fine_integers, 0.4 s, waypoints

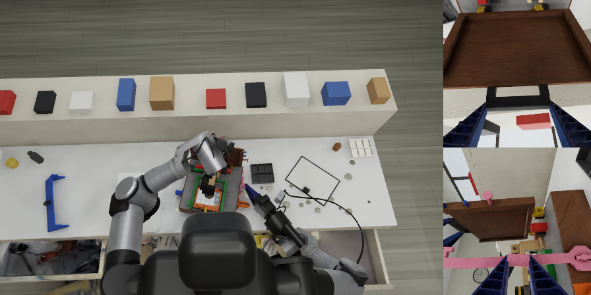R 382 -153 118, 86 51 -4, -5 1 -100, 24. L 519 -35 277, 49 -10 -87, 22 98 1, 76. Camera -1 -26 1341, 42 -2 -91, -4 -100 1
38212,-15347,11807,-14323,8495,-7702,2394,51890,-3451,27679,2894,26017,-579,7596

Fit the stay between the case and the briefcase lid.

39136,-15507,11782,-14648,9422,-6810,0,51895,-3445,27678,2892,26016,-576,3476
